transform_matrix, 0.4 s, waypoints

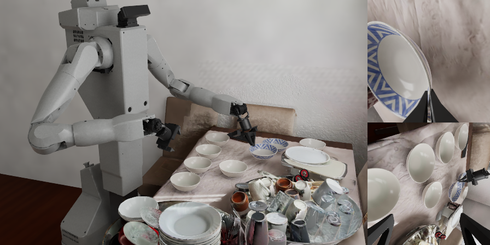R 397 -55 238, 3 77 -64, 4 64 77, 80. L 573 448 85, 50 -13 -86, -82 24 -51, 3. Camera 1336 -1410 935, -52 78 -34, 84 55 0
right matrix: -0.999 0.043 0.031 0.397 0.051 0.641 0.766 -0.055 0.013 0.766 -0.643 0.238; gripper: 0.080
left matrix: -0.278 -0.823 0.496 0.573 -0.961 0.244 -0.133 0.448 -0.011 -0.513 -0.858 0.085; gripper: 0.003

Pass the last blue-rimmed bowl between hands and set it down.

right matrix: -0.998 0.046 0.040 0.400 0.060 0.643 0.763 -0.057 0.009 0.764 -0.645 0.239
left matrix: -0.273 -0.826 0.493 0.576 -0.962 0.237 -0.136 0.447 -0.004 -0.511 -0.859 0.049; gripper: 0.000
